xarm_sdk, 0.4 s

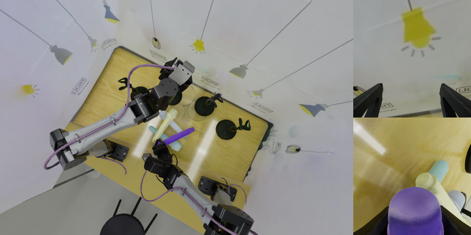R 114 57 58, 45 46 -77, 58 50 64, 49. L 450 62 311, 95 -10 -29, -20 -93 -31, 63. Camera 205 -8 856, 9 4 -99, 35 -94 0
right.set_servo_cartesian([113.8, 57.1, 57.9, 140.4, -2.4, 132.8])
right.set_gripper_position(465)
left.set_servo_cartesian([450.4, 62.4, 311.3, -133.2, -65.0, -55.8])
left.set_gripper_position(599)

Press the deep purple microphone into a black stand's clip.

right.set_servo_cartesian([113.7, 56.1, 88.2, 140.6, -2.2, 132.8])
right.set_gripper_position(71)
left.set_servo_cartesian([445.5, 56.8, 311.0, -132.0, -67.1, -59.3])
left.set_gripper_position(595)
